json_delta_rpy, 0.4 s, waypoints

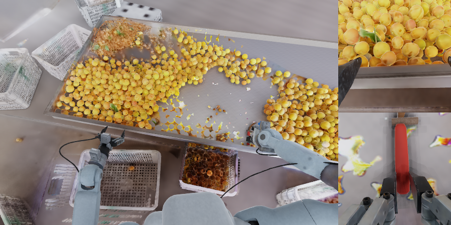R 431 -444 412, 32 -11 -94, -31 -95 0, 17. L 539 323 522, 92 -27 -29, -29 -96 -2, 101. Camera 54 55 1492, 50 -3 -87, -9 -100 -1

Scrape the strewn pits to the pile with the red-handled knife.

{"right": {"position": {"x": 7.2, "y": 0.1, "z": 26.0}, "rotation": {"roll": -2.2, "pitch": -0.8, "yaw": 3.7}, "grip": 0.00}}
